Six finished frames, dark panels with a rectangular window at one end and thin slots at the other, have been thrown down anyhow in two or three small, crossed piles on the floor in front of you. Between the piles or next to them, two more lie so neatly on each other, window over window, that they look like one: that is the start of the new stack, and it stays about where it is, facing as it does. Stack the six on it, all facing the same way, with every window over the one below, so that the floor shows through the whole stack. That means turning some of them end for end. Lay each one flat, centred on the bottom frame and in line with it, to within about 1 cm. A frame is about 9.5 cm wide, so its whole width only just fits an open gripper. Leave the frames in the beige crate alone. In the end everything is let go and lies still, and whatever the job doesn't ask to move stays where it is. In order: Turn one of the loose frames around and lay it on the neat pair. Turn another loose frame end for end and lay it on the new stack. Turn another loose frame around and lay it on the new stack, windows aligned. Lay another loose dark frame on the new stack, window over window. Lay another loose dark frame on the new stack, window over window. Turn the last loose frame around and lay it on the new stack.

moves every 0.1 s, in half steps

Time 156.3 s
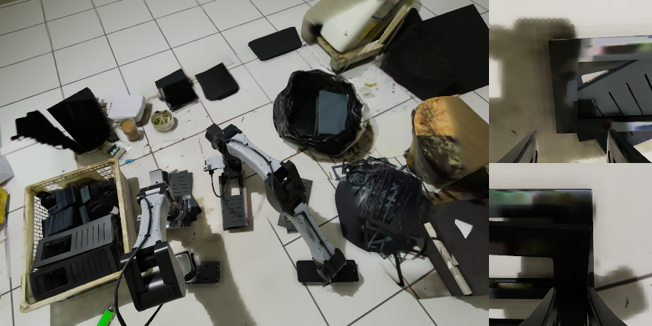C562 R484733360502600499485502599021 L435730314500600502495498600046

R488518503502494502490 L503542492492498499500
R486518505 L503536492494498500500
R488520501 L501530492
R490518501 L501520492
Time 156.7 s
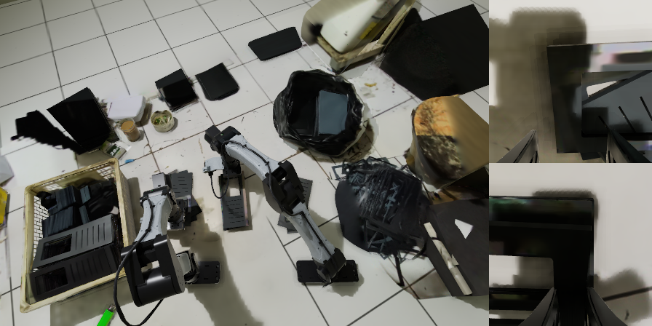C562 R482735361502600499483501599021 L435735313500600501495499600046

R494516502 L500520494494498500500
R496518502 L500520496
R498522500 L500524494494498500500
R502524494 L501520492
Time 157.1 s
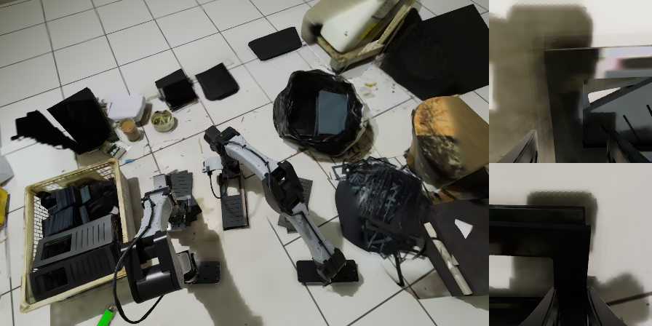C562 R481736362500600501483499599021 L435738313500600501495499600046

R505524492 L501516492
R504524494 L500514494
R505520492 L500512496
R502518494 L500510494
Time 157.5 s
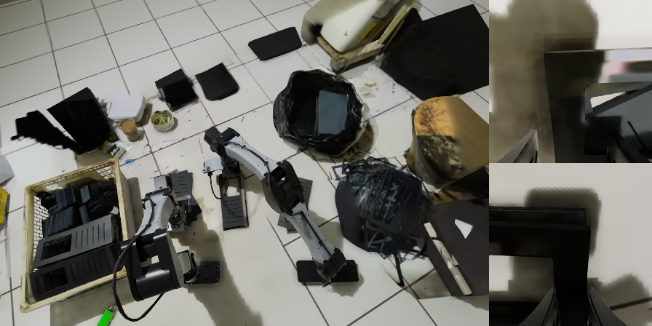C562 R481738362500600501483499599021 L435739313500600501495499600046

R505516492 L500508494
R502514494 L500506494
R502514494 L500506496
R502514494 L500506496
R502514494 L500504496
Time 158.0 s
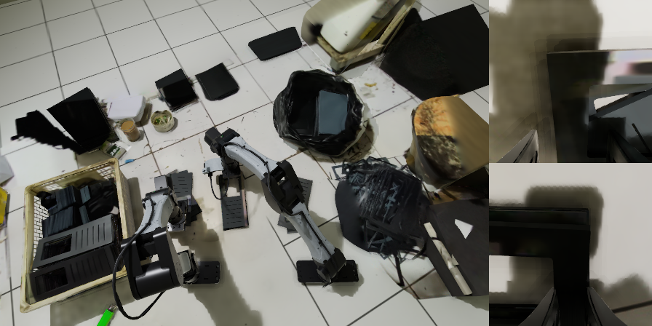C562 R482739361500600500483500599021 L435740313500600500494500600046

R502510494
R500504498
hold
hold
